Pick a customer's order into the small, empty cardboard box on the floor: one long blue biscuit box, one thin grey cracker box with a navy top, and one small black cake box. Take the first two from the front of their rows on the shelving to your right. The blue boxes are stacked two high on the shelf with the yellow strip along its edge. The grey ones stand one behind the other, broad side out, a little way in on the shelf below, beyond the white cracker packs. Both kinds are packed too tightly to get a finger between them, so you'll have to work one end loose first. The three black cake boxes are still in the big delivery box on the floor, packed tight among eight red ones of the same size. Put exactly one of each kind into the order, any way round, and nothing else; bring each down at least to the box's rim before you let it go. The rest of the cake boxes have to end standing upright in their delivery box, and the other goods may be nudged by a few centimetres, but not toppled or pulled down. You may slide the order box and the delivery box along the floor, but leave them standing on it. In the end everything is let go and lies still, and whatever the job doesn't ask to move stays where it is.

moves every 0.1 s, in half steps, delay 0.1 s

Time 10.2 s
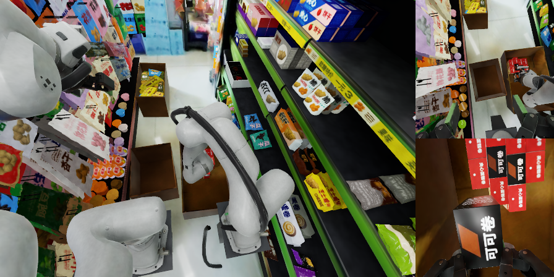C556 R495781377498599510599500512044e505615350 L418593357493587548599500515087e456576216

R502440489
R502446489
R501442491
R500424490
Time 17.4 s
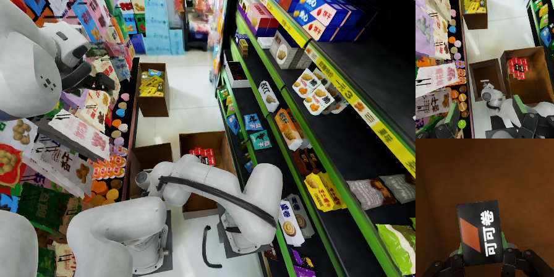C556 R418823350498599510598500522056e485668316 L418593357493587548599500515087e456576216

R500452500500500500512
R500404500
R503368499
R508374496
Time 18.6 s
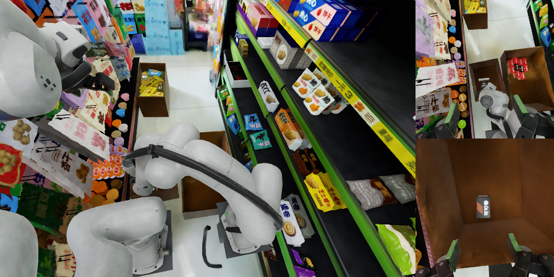C556 R417766350497599510598500522079e482612317 L418593357493587548599500515087e456576216

R502462504500500500507
R503490499
R505510496
R498506499
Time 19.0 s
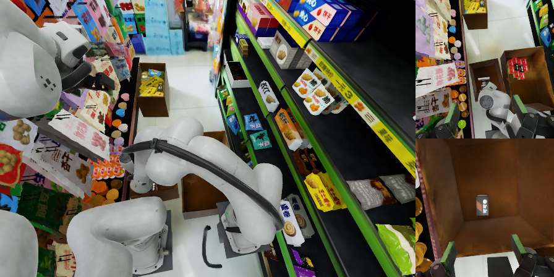C556 R418759351498599510598500522088e484605317 L418593357493587548599500515087e456576216

R497498501
hold
hold
hold
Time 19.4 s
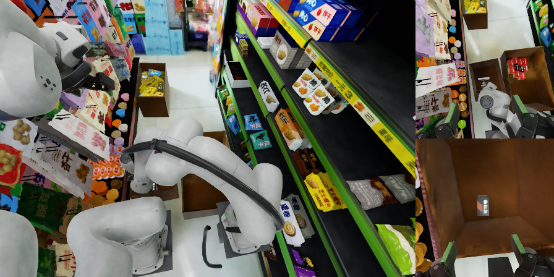C556 R417760351497599510598500522088e484605317 L418593357493587548599500515087e456576216

R501494506e503496502
R497474522502496501500e512484508
R495444547503492502500e523464516
R497412573506488502500e539446524
R505388593508486503500e553432529
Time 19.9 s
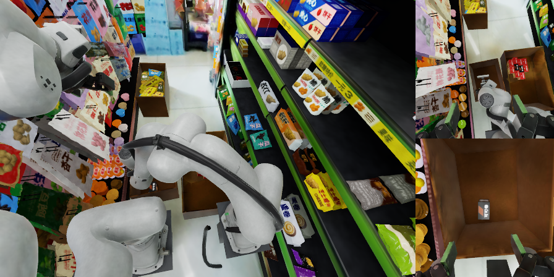C556 R416752358496599513597501526088e487601318 L418593357493587548599500515087e456576216

R515366609512484503500e567422529
R532346628518480502500e580414525
R550326640522478500500e594408515
R574308647524480497500e606406504
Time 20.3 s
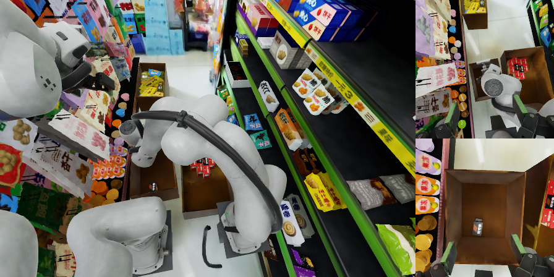C556 R420722384492597523592499538088e502585323 L418593357493587548599500515087e456576216

R601296651529480493500e614408488
R629286648533480486500e621414468
R659280637537482481500e621420449
R686274621540486474500e619430428
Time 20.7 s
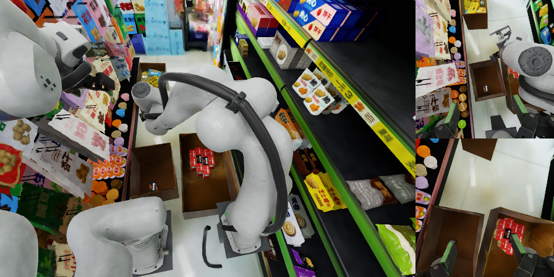C556 R443677416493589544585482549088e525566318 L418593357493587548599500515087e456576216

R709272601541490468500e612442407
R723274574540494462500e597458389
R732280543538500455500e581472376
R738286512535506451500e561486367
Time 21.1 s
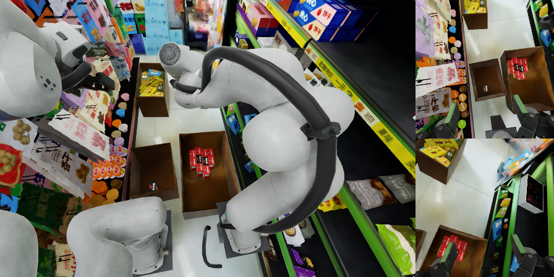C556 R489627437511572569573447543088e547555298 L418593357493587548599500515087e456576216

R735296481533510448500e541502361
R726306452529514447500e521514362
R709322427524520446500e504526370
R685336408520524446500e487534380
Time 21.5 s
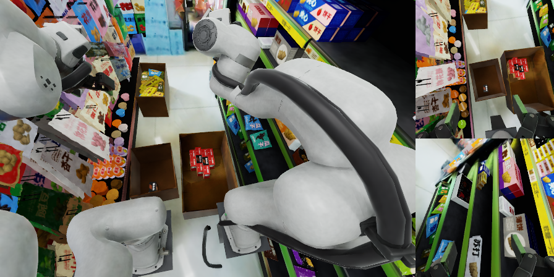C556 R539583432541544580549416521088e555556270 L418593357493587548599500515087e456576216

R662354397515526450500e474540393
R637372390511528455500e466544407
R612392392508526460500e463542422
R586412401506524466500e465540438
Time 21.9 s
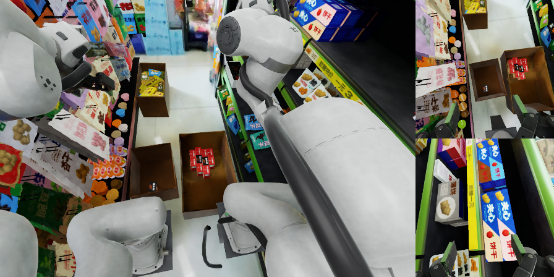C556 R572552410567516573519402504088e551564248 L418593357493587548599500515087e456576216

R562434419504520473500e467534453
R539454439502516479500e474524470
R518476466501508488500e484514484
R505494489e495504494
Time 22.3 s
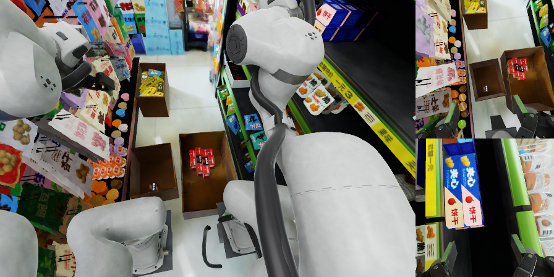C556 R585539394577501563501400499088e546571239 L418593357493587548599500515087e456576216

hold
hold
hold
hold
hold
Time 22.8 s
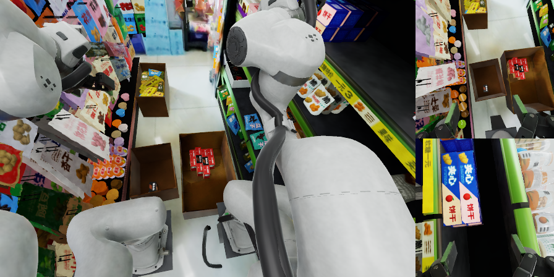C556 R585539393578500563500400500088e545571238 L418593357493587548599500515087e456576216

hold
hold
hold
R529502507500502500478
R559504513500502500478
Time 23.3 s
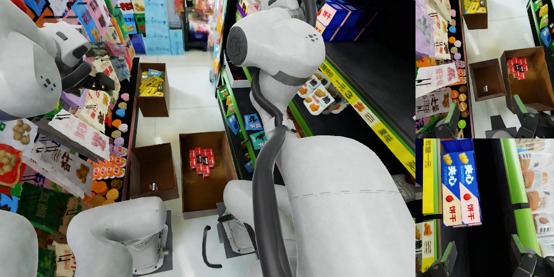C556 R586539393578500563500400500086e545571239 L418593357493587548599500515087e456576216

R577504521500500500480
R548502515500498500491
R543500512500498500490
R551500513500500500491
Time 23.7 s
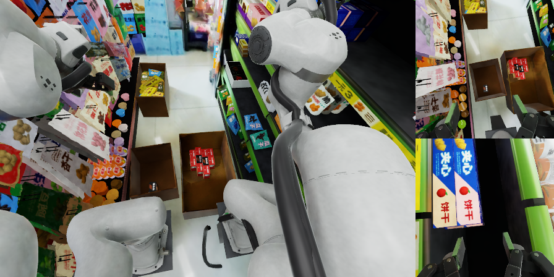C556 R598540396578501562500400501064e546568242 L418593357493587548599500515087e456576216

R574502519500500500493
R549500516
R543498515
R552498516
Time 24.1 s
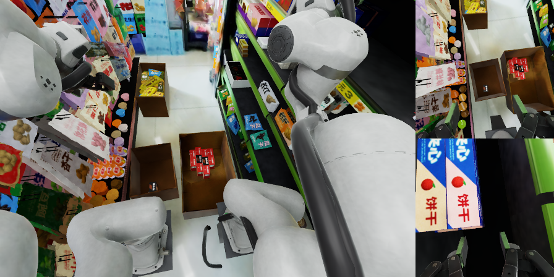C556 R610540399578501562500400501056e548566246 L418593357493587548599500515087e456576216

R553500519
R524498521
R498496518
R494498520
